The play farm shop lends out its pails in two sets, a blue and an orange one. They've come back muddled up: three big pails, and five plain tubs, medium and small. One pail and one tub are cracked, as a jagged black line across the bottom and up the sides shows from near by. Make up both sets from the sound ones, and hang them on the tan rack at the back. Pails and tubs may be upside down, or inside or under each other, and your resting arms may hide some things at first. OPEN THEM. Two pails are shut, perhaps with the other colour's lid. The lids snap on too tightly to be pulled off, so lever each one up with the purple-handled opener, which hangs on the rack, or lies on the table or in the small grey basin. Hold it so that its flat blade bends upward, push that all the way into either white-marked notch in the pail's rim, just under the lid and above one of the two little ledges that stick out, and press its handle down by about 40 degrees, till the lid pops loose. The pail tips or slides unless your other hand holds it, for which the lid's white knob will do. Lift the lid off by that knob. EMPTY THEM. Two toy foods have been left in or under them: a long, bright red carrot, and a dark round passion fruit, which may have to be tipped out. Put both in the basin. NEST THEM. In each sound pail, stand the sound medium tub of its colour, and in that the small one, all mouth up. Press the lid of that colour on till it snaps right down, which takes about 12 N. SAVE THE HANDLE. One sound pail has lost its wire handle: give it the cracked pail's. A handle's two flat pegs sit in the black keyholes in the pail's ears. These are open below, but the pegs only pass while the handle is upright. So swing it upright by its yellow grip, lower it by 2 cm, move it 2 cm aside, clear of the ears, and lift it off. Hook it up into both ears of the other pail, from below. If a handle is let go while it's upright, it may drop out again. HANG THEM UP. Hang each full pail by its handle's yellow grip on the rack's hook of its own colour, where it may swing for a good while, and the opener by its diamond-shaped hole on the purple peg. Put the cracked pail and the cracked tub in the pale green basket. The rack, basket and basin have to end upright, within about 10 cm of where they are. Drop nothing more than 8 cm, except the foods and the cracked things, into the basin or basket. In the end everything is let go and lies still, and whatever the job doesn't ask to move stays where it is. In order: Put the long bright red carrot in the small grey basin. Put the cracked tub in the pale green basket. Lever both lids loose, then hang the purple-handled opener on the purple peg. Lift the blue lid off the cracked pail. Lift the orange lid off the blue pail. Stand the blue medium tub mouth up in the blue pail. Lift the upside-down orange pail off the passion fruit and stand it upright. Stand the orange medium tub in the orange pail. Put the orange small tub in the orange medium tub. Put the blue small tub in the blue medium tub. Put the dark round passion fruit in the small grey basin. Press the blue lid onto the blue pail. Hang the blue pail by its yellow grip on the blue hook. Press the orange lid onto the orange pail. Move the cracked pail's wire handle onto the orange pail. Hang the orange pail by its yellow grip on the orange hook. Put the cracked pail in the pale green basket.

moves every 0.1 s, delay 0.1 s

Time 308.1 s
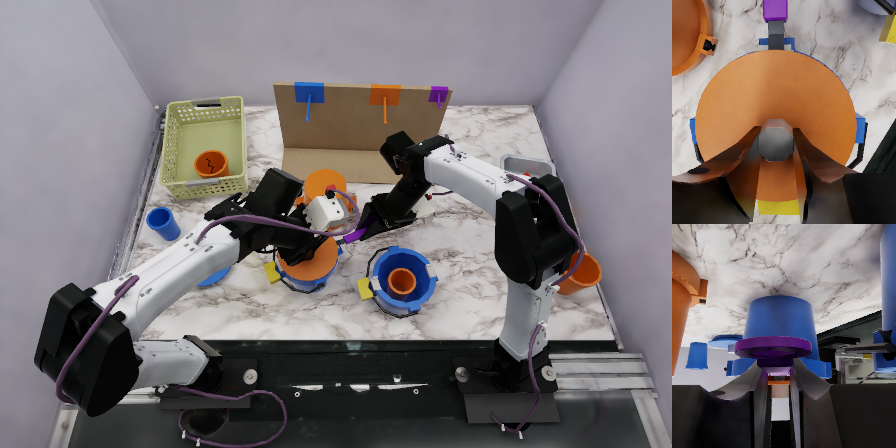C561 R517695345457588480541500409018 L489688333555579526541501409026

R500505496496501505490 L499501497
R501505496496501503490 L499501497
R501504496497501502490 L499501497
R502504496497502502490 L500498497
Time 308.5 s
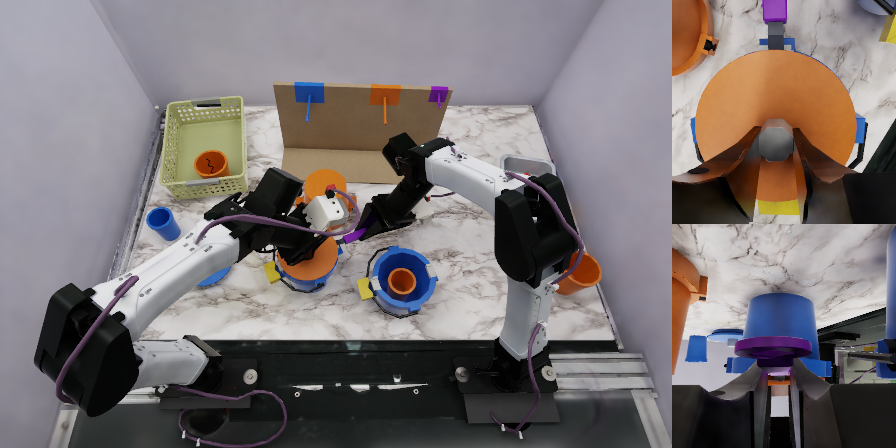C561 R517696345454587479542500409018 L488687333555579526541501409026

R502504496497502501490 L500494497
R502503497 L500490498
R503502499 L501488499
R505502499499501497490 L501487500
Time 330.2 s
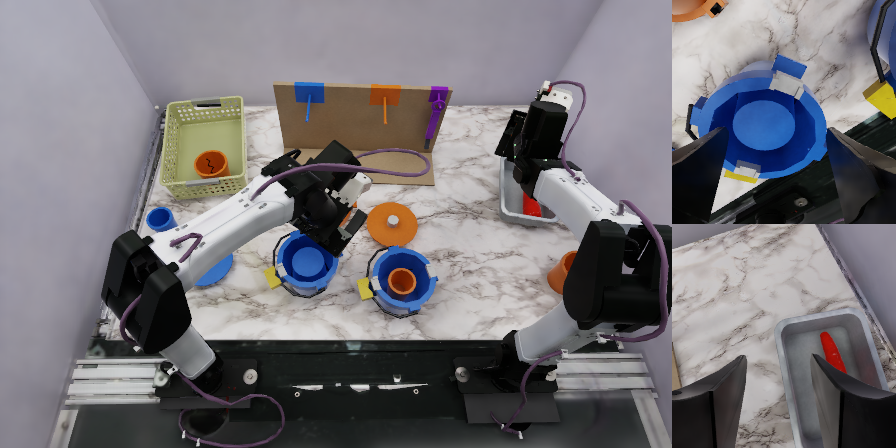C561 R608673393535543583592500461052 L494682334523595524578497437080

L479499492498494505500
L484500495499495504500
L487503496499496504500
L488504497499496504500
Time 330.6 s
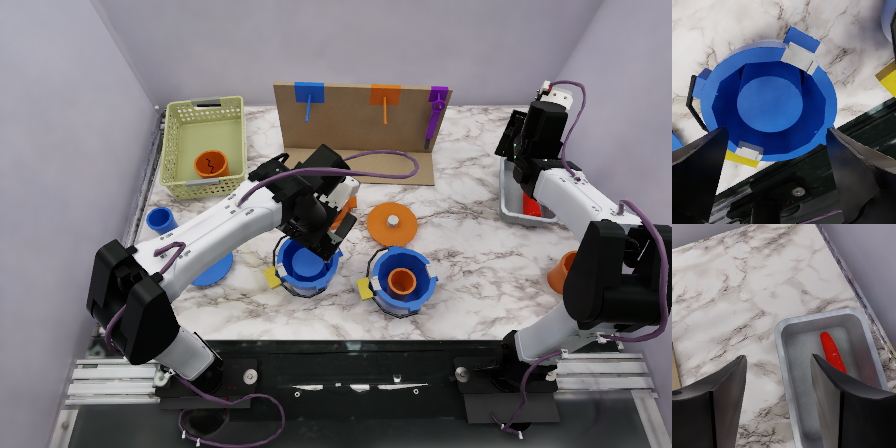C561 R608673393535543583592500461052 L490682332520595523580498441080

L487505498499496504500
L489503499499497504500
L491504500500497503500
L494505501500498503500
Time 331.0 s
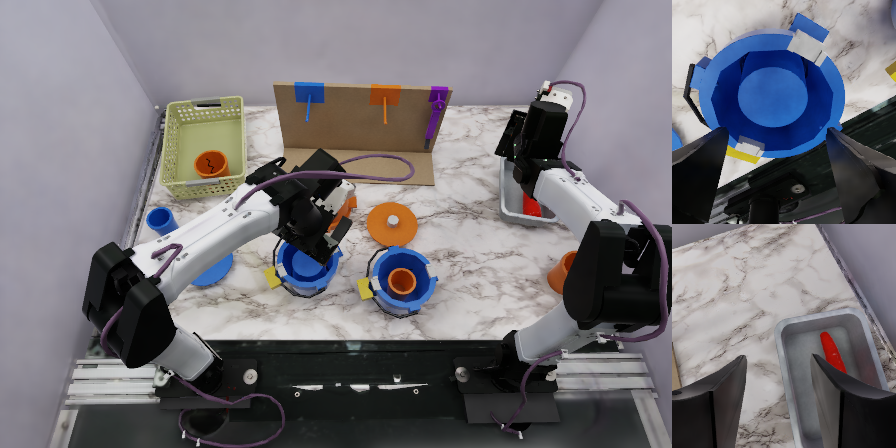C561 R608673393535543583592500461052 L488683331518596522582498442080

L495505502500498503500
L497504504
L498502505
L498502505
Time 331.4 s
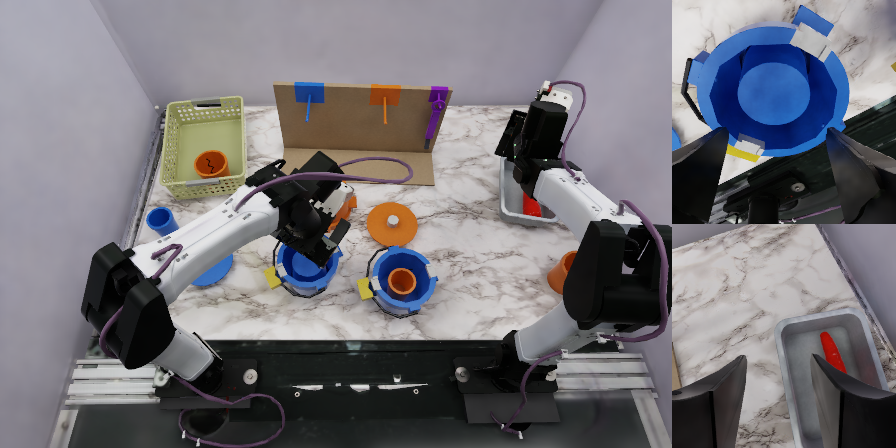C561 R608673393535543583592500461052 L487684330517596522582498443080

L498502505
L498502505
L499502505
L499502504
L500502503
L501502502
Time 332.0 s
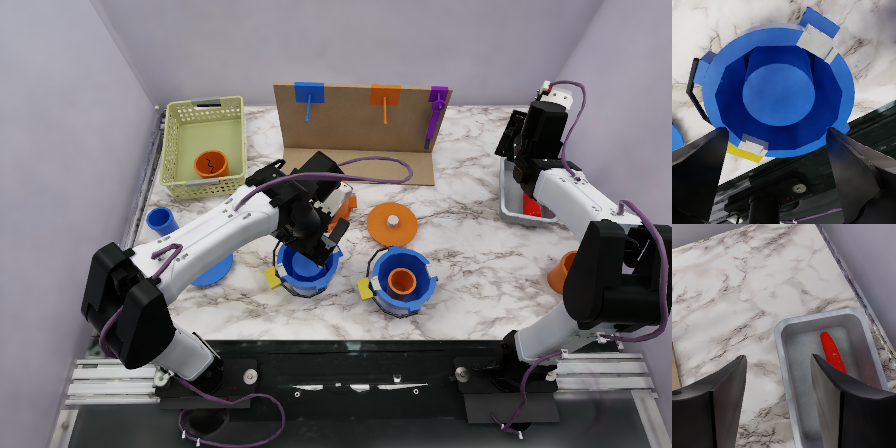C561 R608673393535543583592500461052 L486684331516596523583500444080

L501502501
L501502501
hold
hold
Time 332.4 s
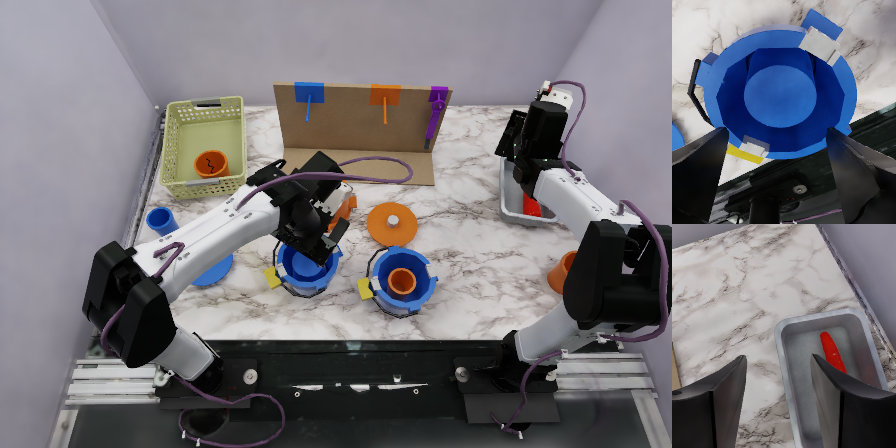C561 R608673393535543583592500461052 L486685331515596523583500444080

hold
L501498500
L501498500
L501498500
L501498500
hold
L501498500
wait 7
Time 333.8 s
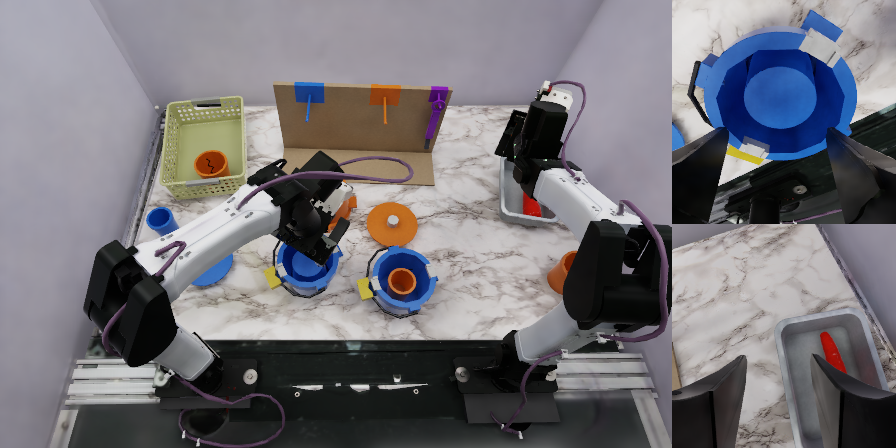C561 R608673394535543583592500461052 L487685332515596523583500444080

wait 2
L500503500
L500507500
L501513499
L502520499
L501524498
L499526497
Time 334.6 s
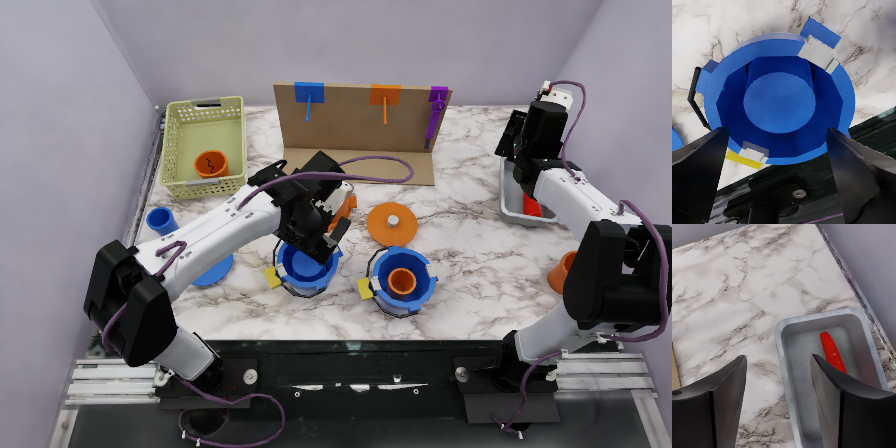C561 R608673394535543583592500461052 L487687332516596524583500444080

L499524497
L500523498
L499523498
L499523497
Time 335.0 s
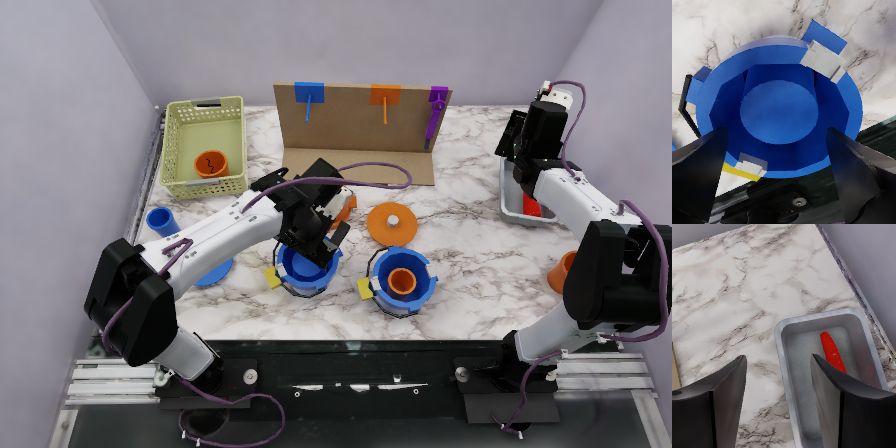C561 R608673394535543583592500461052 L487690332516596524583500444080

L498523497
L498522496
L498519497
L498519496
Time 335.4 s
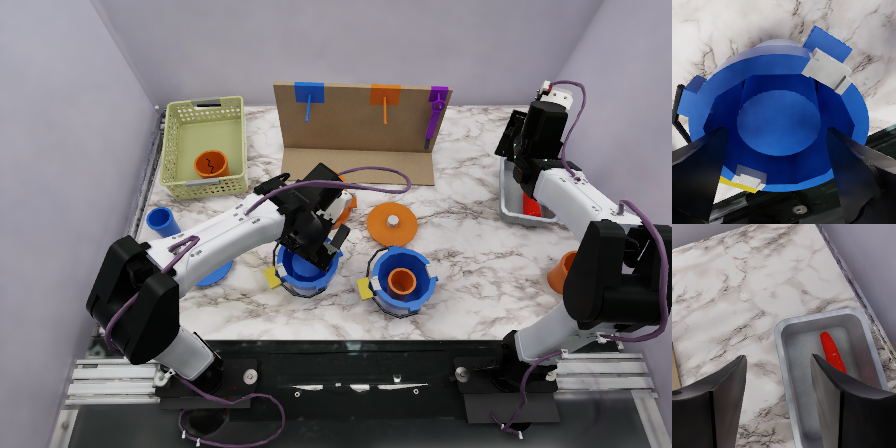C561 R608673394535543583592500461052 L487694332516596524583500444080

L498519496
L497519495
L497519495
L497517496
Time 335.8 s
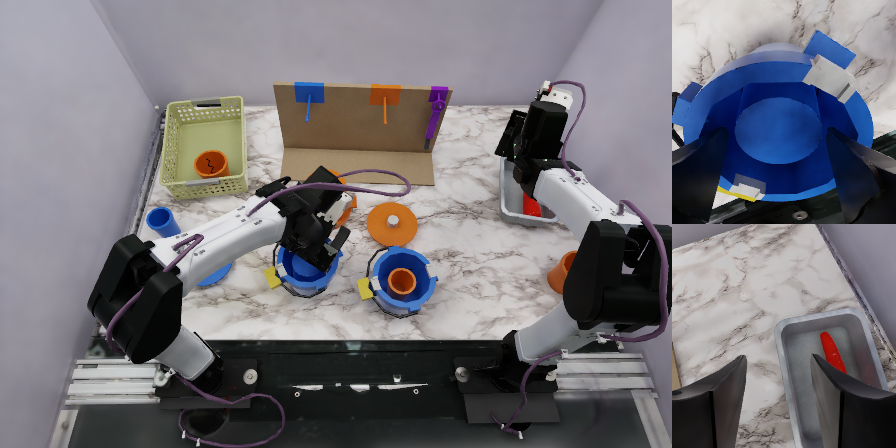C561 R608673394535543583592500461052 L488695333517596524583500444080

L497515495
L497514495
L497513495
L496513494
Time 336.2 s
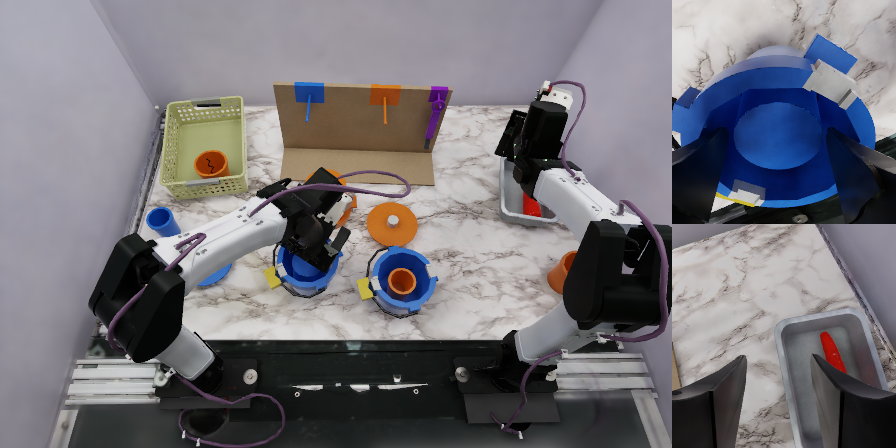C561 R608673394535543583592500461052 L488696333517595525583500444080

L496513494
L496511494
L499506497
L500502499
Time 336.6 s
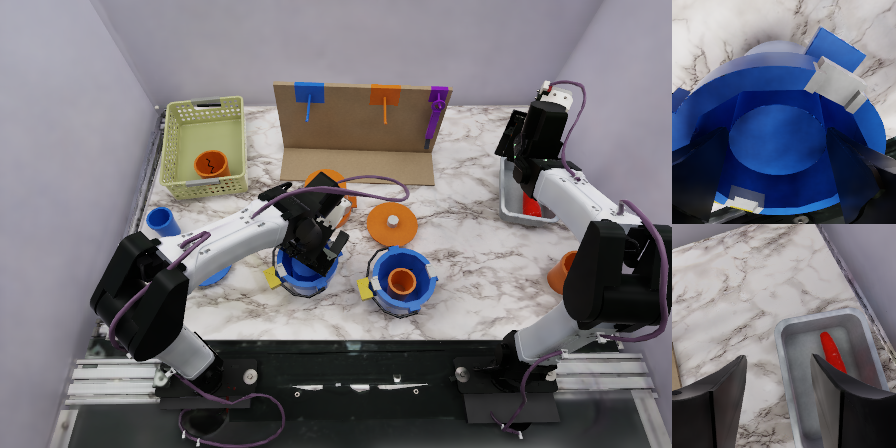C561 R608673394535543583592500461052 L487699332516596523583500444080

hold
hold
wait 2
L499500499500501500460
L499500499500501500460
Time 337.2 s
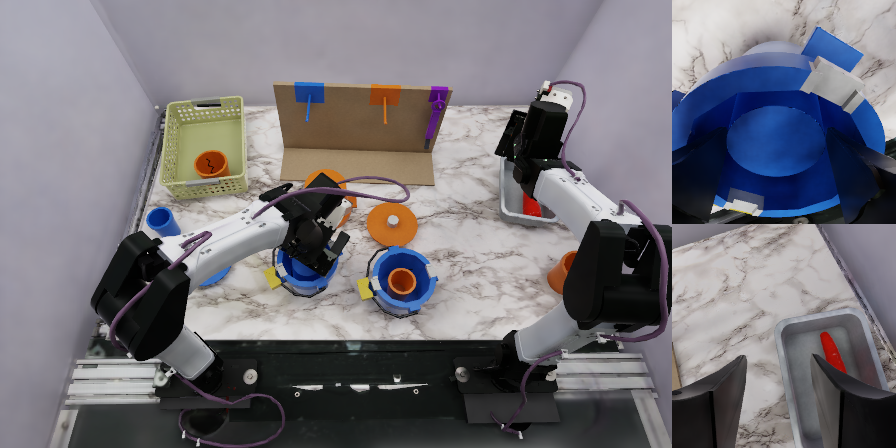C561 R608673394535543583592500461052 L487700332516596523583500444071

L499500499500501500460
L499500500500501500460
L499500500500501500460
hold
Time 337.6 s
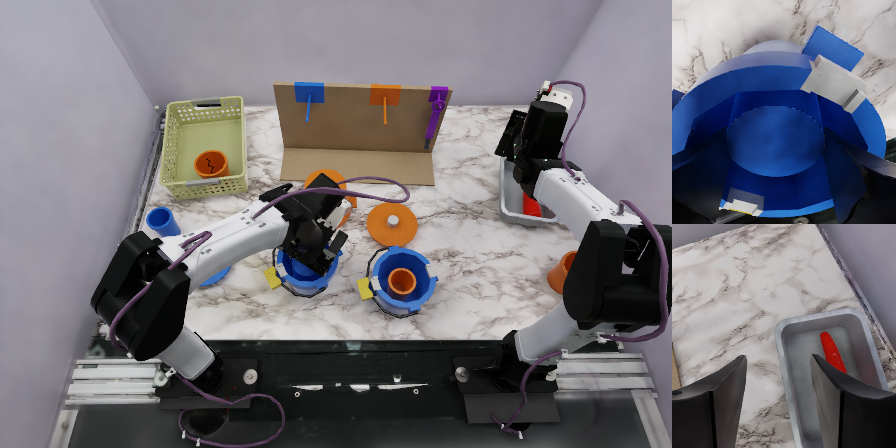C561 R608673394535543583592500461052 L487700332516596523583500444071

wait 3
R495498497501496503483 L499487500
R491497493502493505483 L499474500
R484494488503489508486 L499460500
R481491482504487511500 L500445501
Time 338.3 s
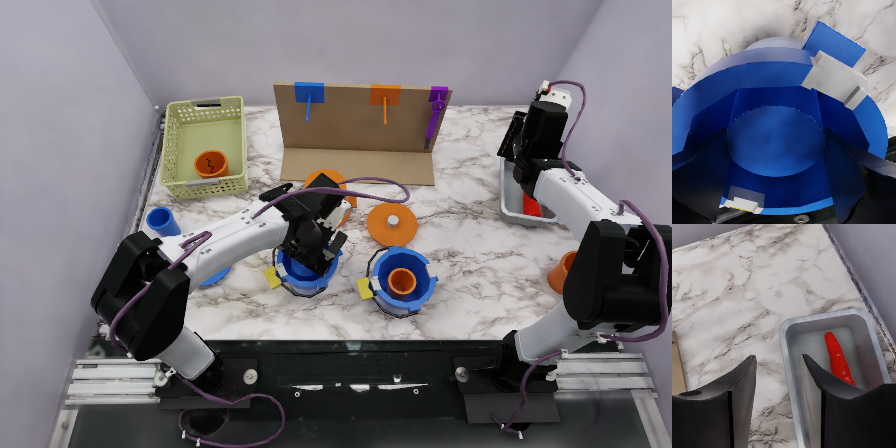C561 R606673394530543585594502466035 L486698331514597521583500444071

R479489477505486512500 L502436503
R483492481504489510500 L500448501
R481496481502489511500 L498448499
R478499480502488512500 L496448496
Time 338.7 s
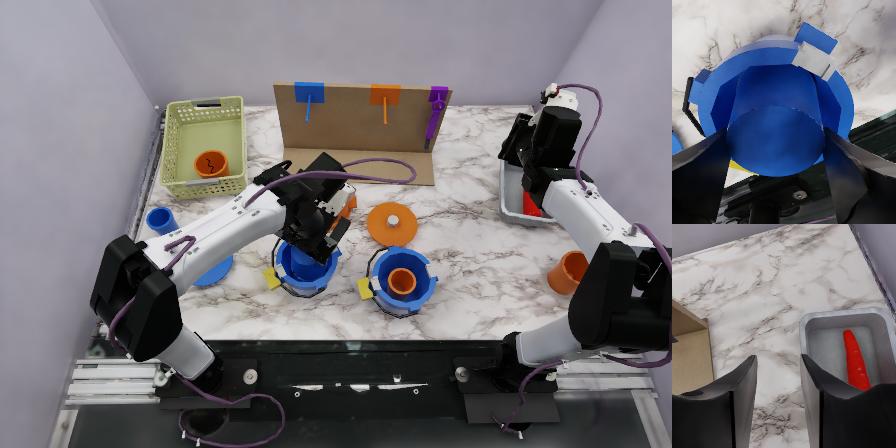C561 R602668390518540590596512476035 L487686332515596522582500443071

R476500476501486513500 L498440498501499498490
R481501478501489511500 L499450500502499497490
R475495476502486513500 L500459500499500491490
R469496471502483515500 L502467499495500485490
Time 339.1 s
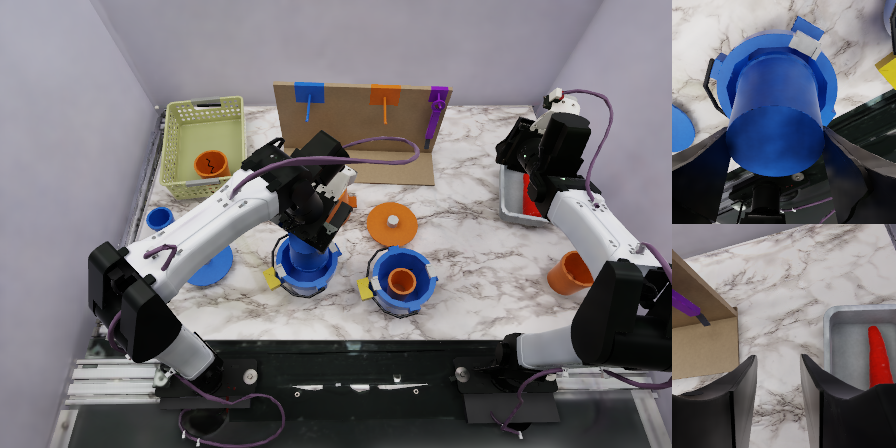C561 R596666385504538593597521487035 L488673333517596524582500443071

R463495465502479518500 L508466504494501477490
R459492462503477519500 L516463509495501472490
R457490462504476520500 L523465511496503469490
R455492461503475521500 L529465513497504467490
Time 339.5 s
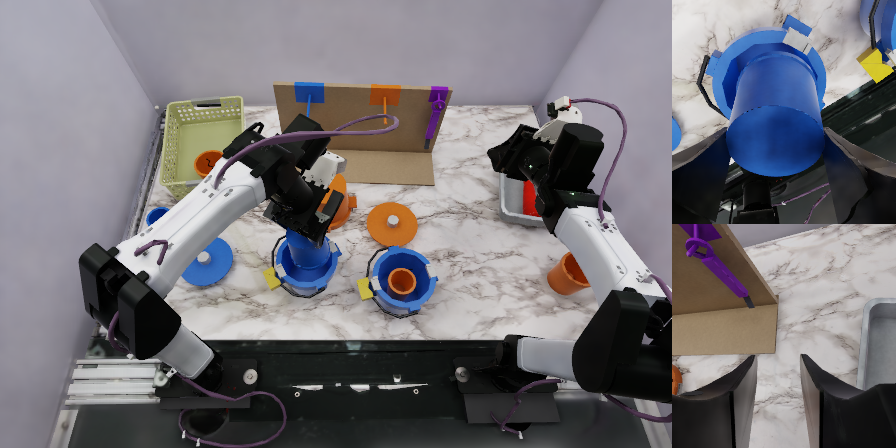C561 R587662377482532593593536506035 L488670334531594515582481447071

R454493461503475521500 L534465517498504465490
R455490462504475521500 L535466520499504464490
R455489461505475521500 L537467522499504464490
R456487461505475520500 L538470523498504464490
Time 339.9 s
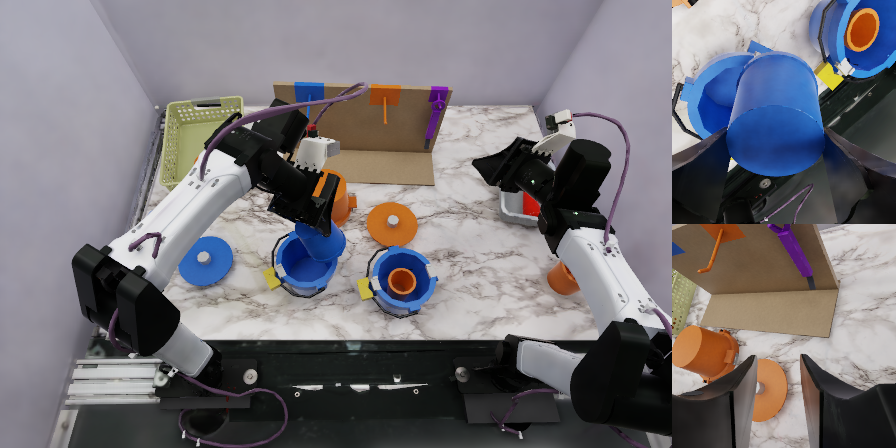C561 R575659368458522588582551526035 L493665338555583511574457448071

R457486461505475520500 L537474523496504464490
R458485461505474520500 L536475522495503464490
R457485461505474520500 L535477520494503464490
R458486460505474520500 L534476520494503465490
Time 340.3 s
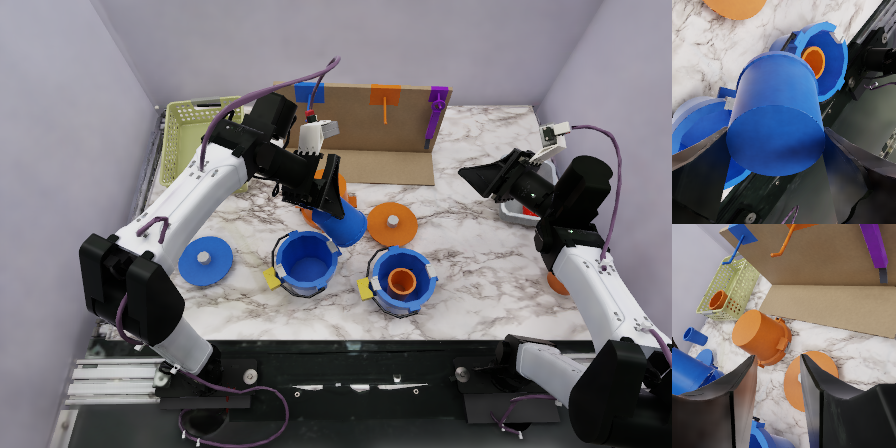C561 R565654359438507578564562545035 L501663344576565507559437450071

R457485459505473520500 L534474520494504464490
R459483459506474519500 L532473521495504464490
R471487468504480514500 L524474516497504472490
R474490472503482513500 L523473516497504472490
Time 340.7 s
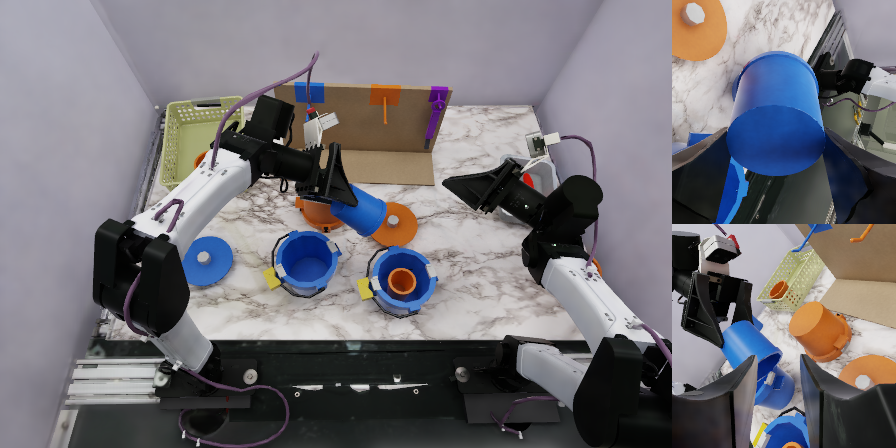C561 R553649350422490562540568561035 L509663349590544503541420456071

R478493474502483512500 L521471516498504472490
R481498478501486510500 L517474513498504475490
R484501483499489508500 L516476513498504476490
R487501488499493505500 L515473513499504476490
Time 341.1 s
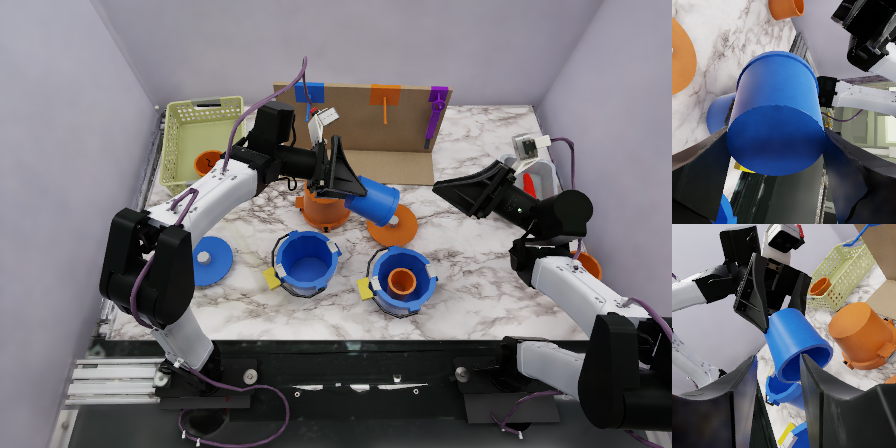C561 R548646346416480551526568568035 L514661353596526502525412460071

R488504491498495504500 L514473512500504477490
R491508494497497502500 L510475509501504482490
R494510498495499502500 L508475507502504484490
R495511500495500501500 L506475505502504484490
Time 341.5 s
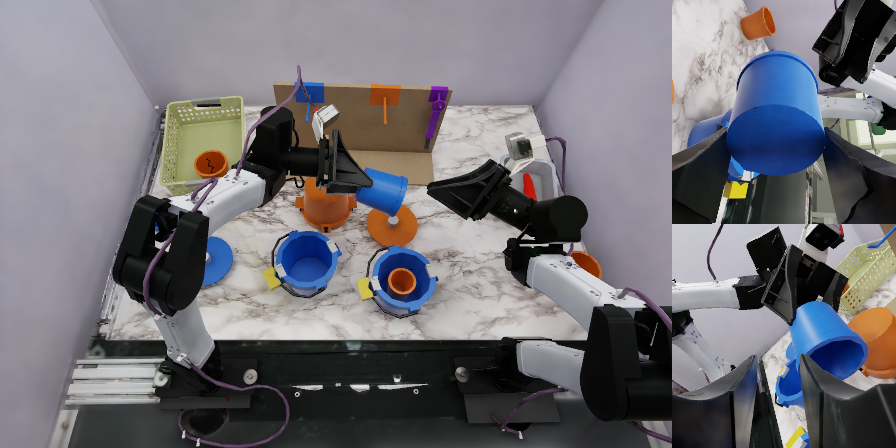C561 R545644344414477546521566572035 L517660356599512502512408463071

R494511502494501501500 L506478505501504484490
R494512503494501501500 L506483505500504484490
R496511504494502501500 L504484503501503487490
R496512505494502501500 L502482501502503488490
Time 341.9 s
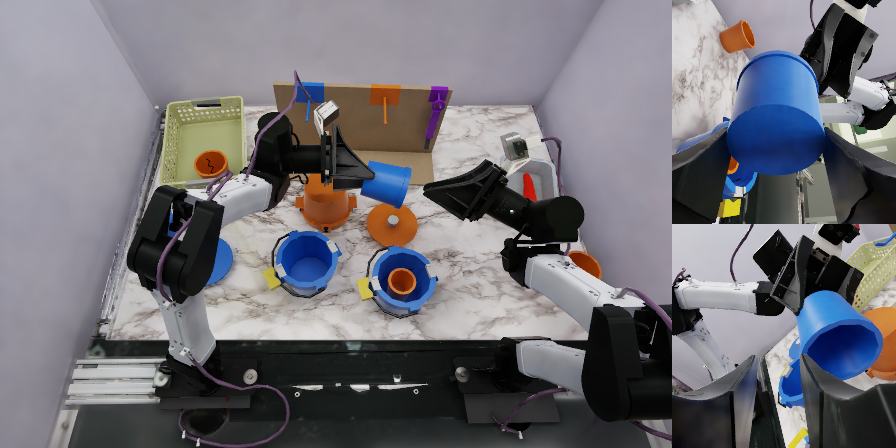C561 R543644343414476545519566572035 L519658359600500501500406466071

R496511506494503501500 L502481499503502489490
R497512505494502500500 L501483499503502492490
R498511505495503500500 L501487499502502494490
R500511505495503500500 L501489499502502496490
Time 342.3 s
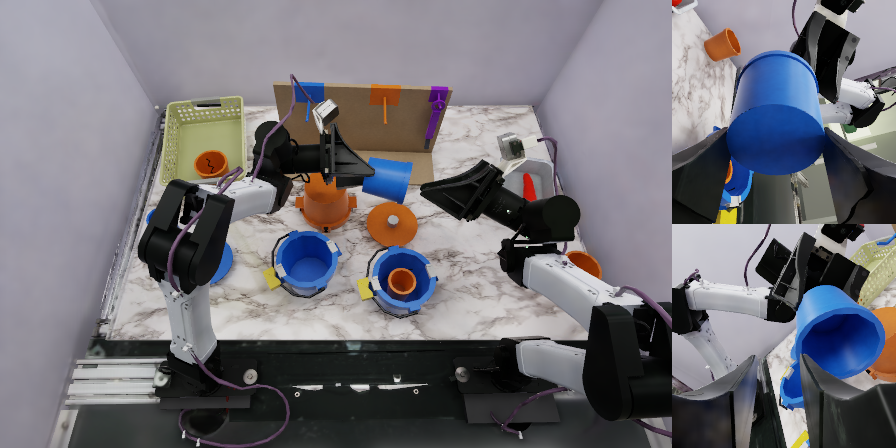C561 R542644343414476545519567572035 L520656359600492499492407465071

R500511505495502500500 L501491499502501497490
R500511504495502500500 L501493500
R500511504495502500500 L501494500
R500509503495502500500 L501495500
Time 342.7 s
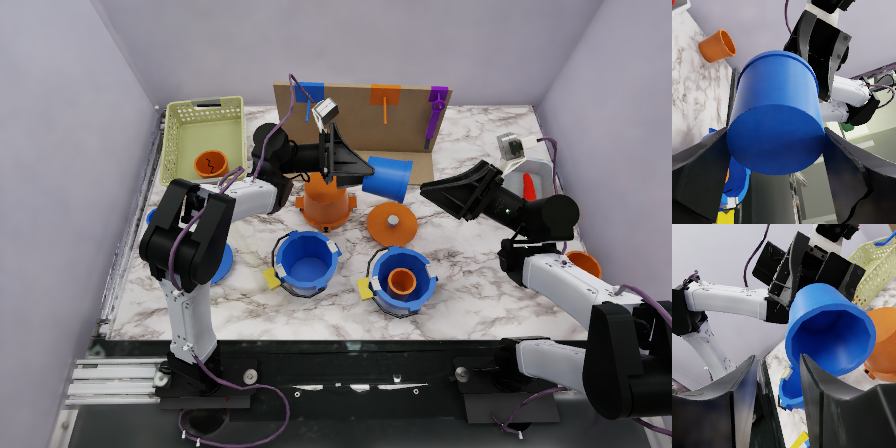C561 R542645344414476546520567571035 L520654359599490498490407465071

R500508501496501500500 L501496501
R500507500497501500500 L501497501
R500505499 L501497501
R500502499 L501497501
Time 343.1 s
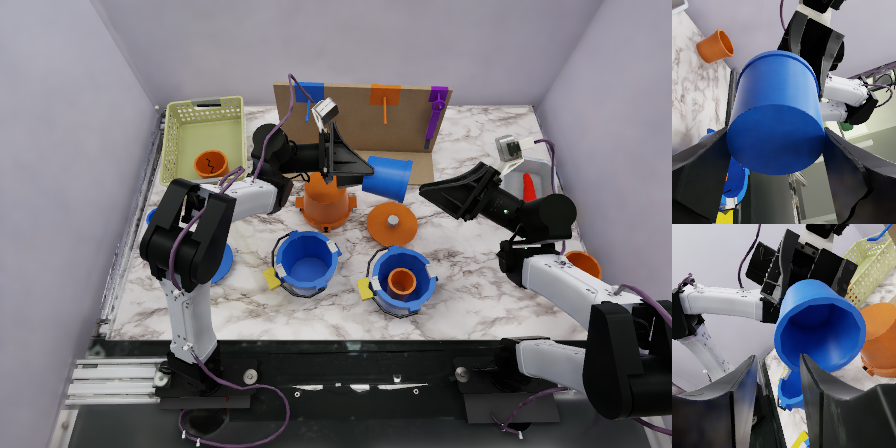C561 R542647345415478548521570568035 L520654358599489498489407465071

L501497501
L501497501
hold
hold
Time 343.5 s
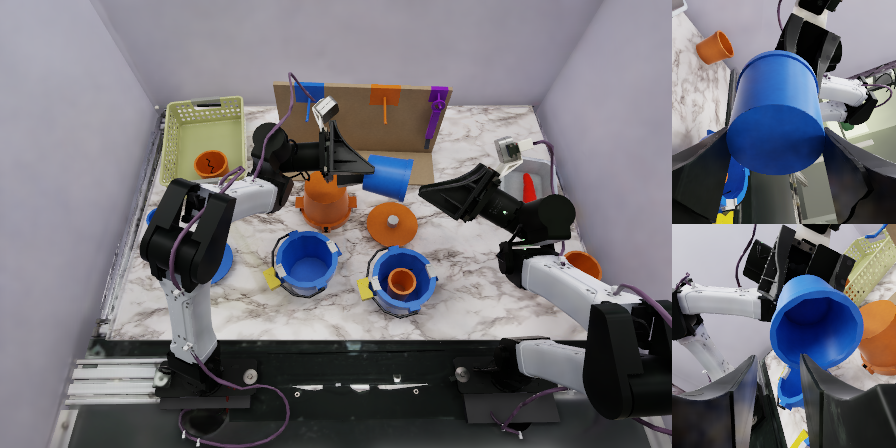C561 R542647345415478548521570568035 L520653359599489498489407464071

hold
hold
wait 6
R494497500
R489496501500499499500
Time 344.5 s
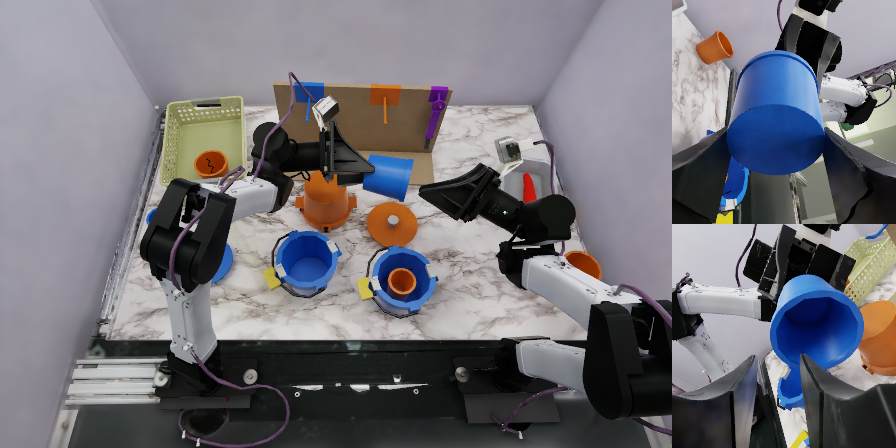C561 R542647345415478548521570568035 L520654359599489498489407464071

R483495503
R483494506500500499500
R485492509
R491490510
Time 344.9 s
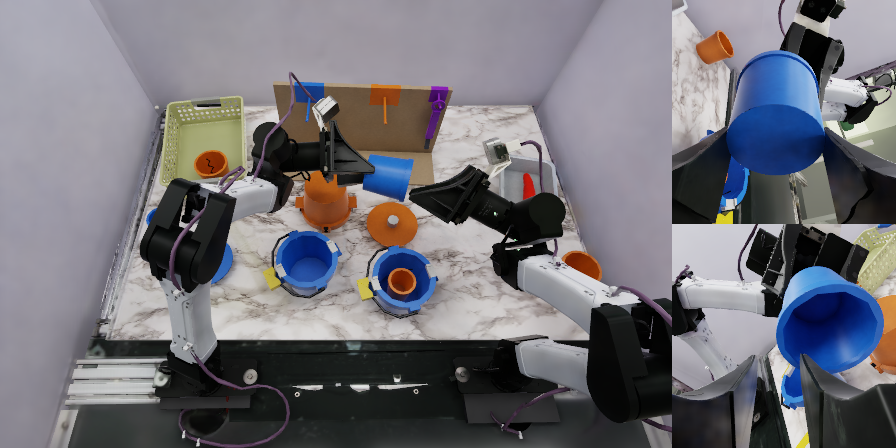C561 R536648343413479545519570569035 L520654359599489498489407464071

R493492511
R493494511
R491494510
R492495510
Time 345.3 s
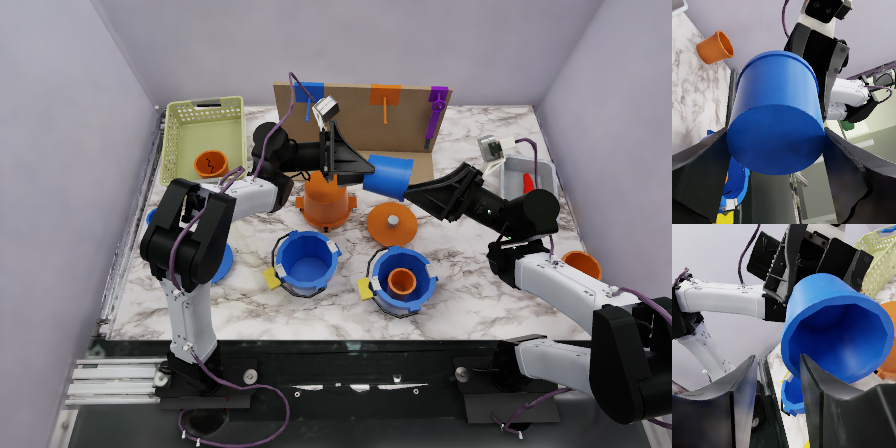C561 R534647344414479546520569569035 L520654359599489498489407464071

R493496511
R493496511
R495495510
R496495509
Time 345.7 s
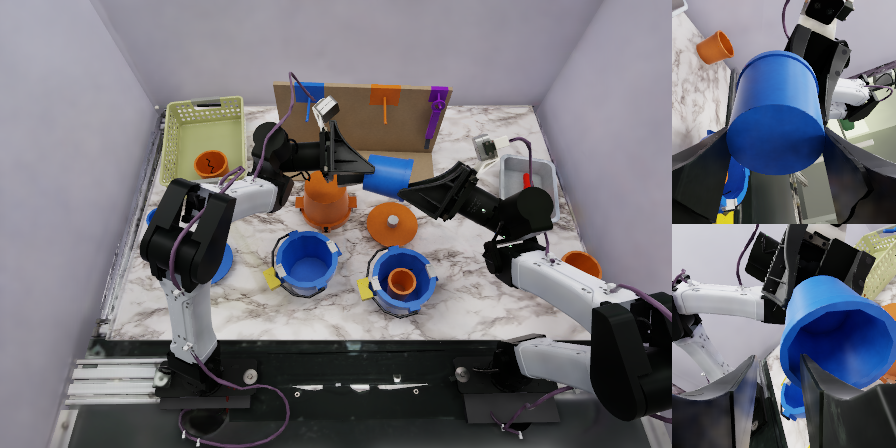C561 R532647345414479546520570569035 L520654359599489498489407464071

R498495508
R499495508
R499495507
R499495507
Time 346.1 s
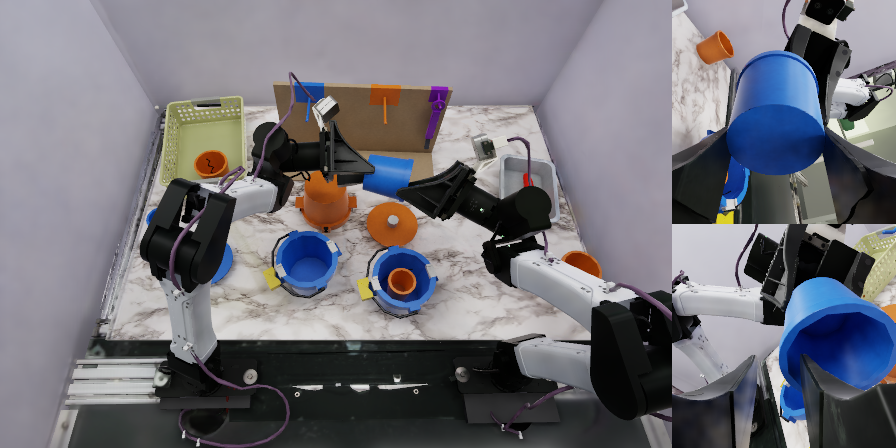C561 R532647345414479546520569569035 L520654359599489498489407464071

R499496506
R499498504
hold
hold
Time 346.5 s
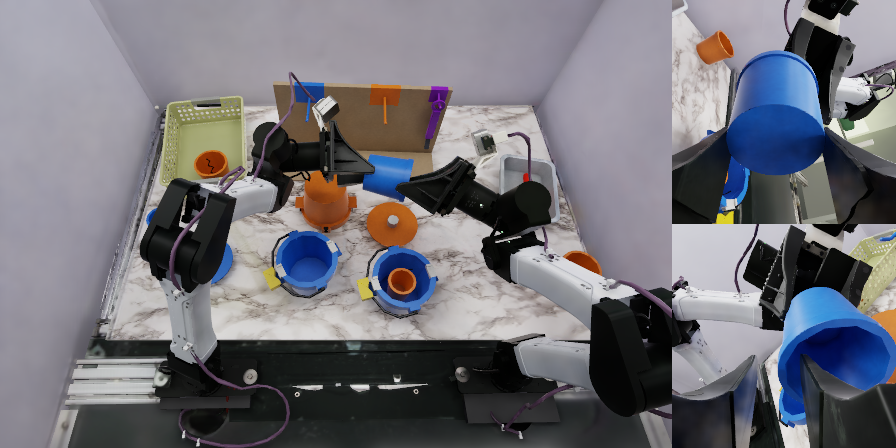C561 R532646347414479547521569569035 L520654359599489498489407464071

hold
hold
hold
R500499499500499500466
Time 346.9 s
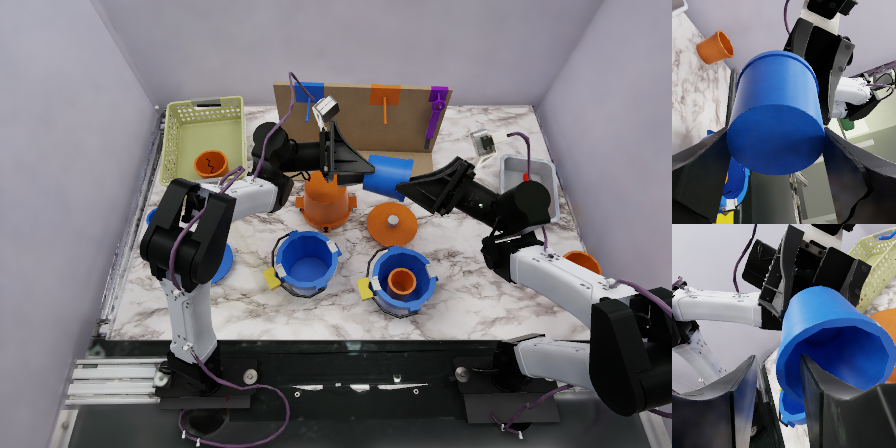C561 R532646347414479547521570569035 L520654359599489498489407464071

R500499499500499500466
R500500499500499500477
R500498498500498501494
R500499498500499501494
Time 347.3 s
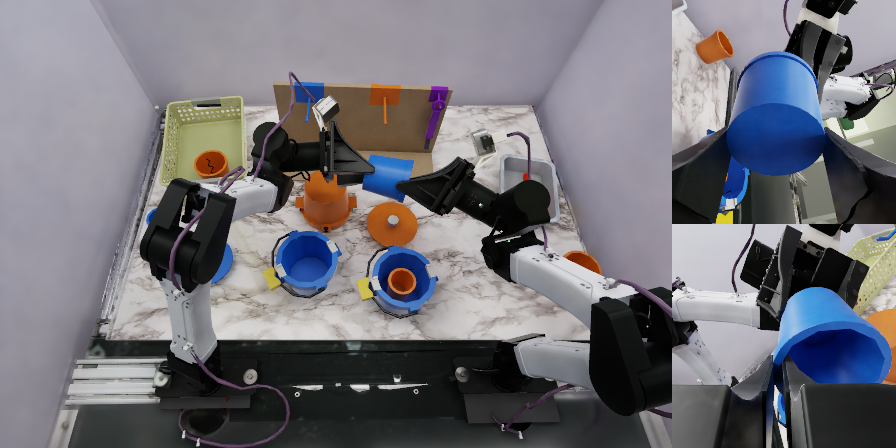C561 R532646347414480548522570569007 L520654359599489498489407464071

R500499498500499500494
R500499498
R500499498
R500499498
R500498499
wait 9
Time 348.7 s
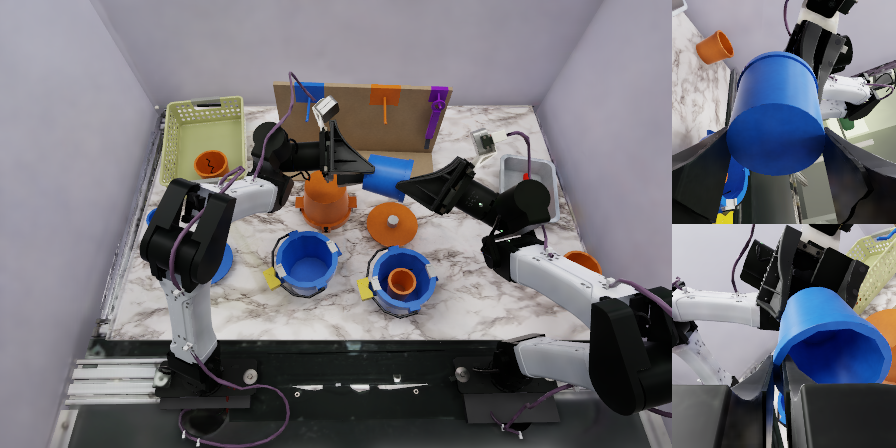C561 R532646347414480548522570568007 L520654359599489498489407464071

hold
hold
hold
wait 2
L500500500500500500519
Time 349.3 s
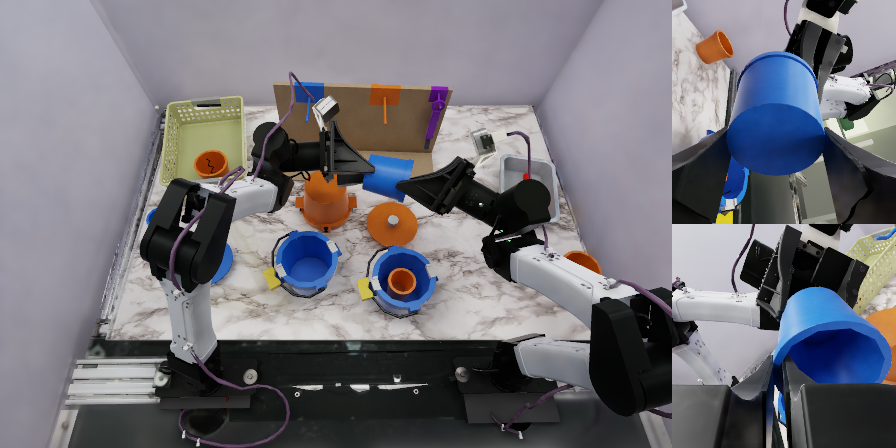C561 R532646347414480548522570568007 L520654359599489498489407464071

L500500500500500500519
L500500500500500500518
hold
R501501503
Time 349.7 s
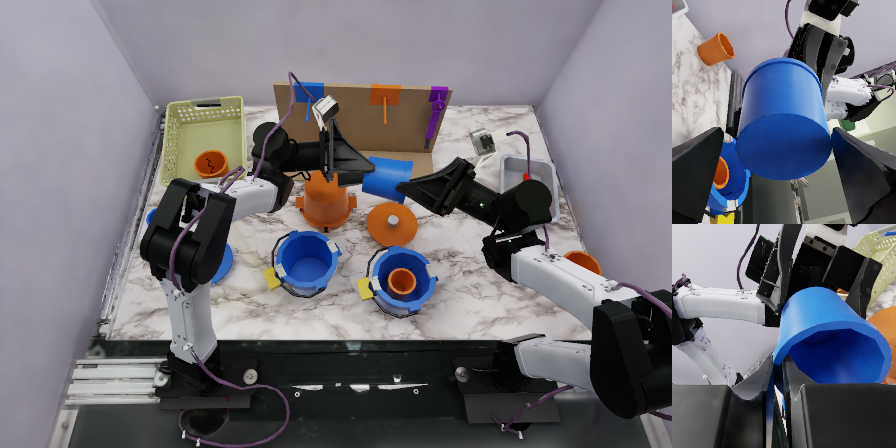C561 R532645346413480546520570569007 L520654359599489499489408463088

R501502504
R500502503
R501502503
R501502503
R501502503
R500502503
R500502502
R500503502
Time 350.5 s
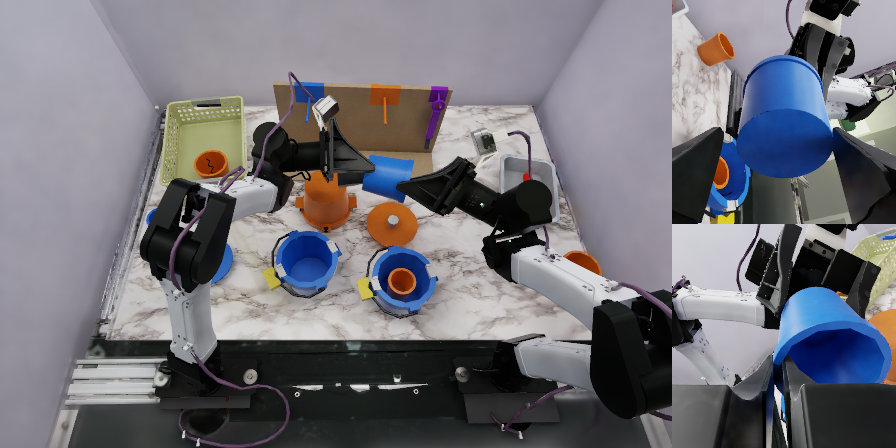C561 R532645347414479547521569569007 L520654359599489499489408463088

R500503501
R500503500
R500502500
hold
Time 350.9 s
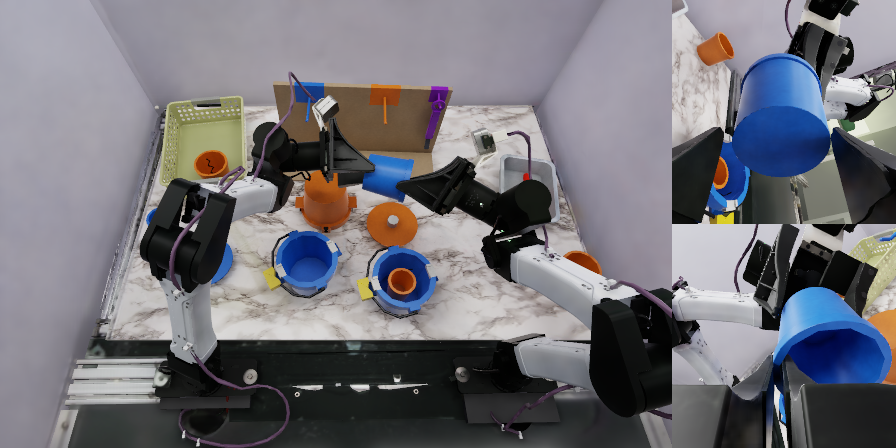C561 R532645347414479547521569569007 L520653359599489498489407464088

hold
R503501498 L494501500
R506501498 L488502500
R512501496 L478503501
